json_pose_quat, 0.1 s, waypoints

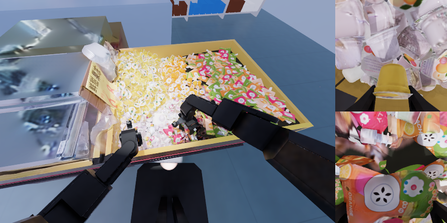R 497 -115 102, -7 -19 -98, 87 46 -15, 87. L 362 219 121, 4 17 -98, 29 -95 -15, 37. Base. Camera 216 25 747, 50 0 -87, 1 -100 1
{"right": {"position": [0.497, -0.115, 0.102], "rotation": [0.020, 0.508, 0.855, -0.100], "gripper": 0.087}, "left": {"position": [0.362, 0.219, 0.121], "rotation": [0.082, -0.986, -0.144, -0.030], "gripper": 0.037}, "base": [0.000, 0.000, 0.000]}

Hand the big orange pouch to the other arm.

{"right": {"position": [0.494, -0.116, 0.118], "rotation": [-0.004, 0.506, 0.859, -0.078], "gripper": 0.082}, "left": {"position": [0.364, 0.221, 0.144], "rotation": [0.085, -0.983, -0.144, -0.071], "gripper": 0.033}, "base": [0.000, 0.000, -0.001]}
